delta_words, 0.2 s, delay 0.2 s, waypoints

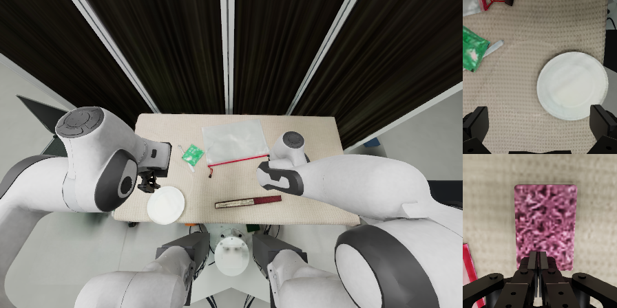R 205 822 245, 0 100 2, 2 2 -100, 1. L -243 559 143, -1 100 0, -2 0 -100, 85. Camera 866, 0 93 36, 100 0 0

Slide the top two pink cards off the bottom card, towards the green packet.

R left 6 up 8 near 11 tipnear 1 cw 1 close 1
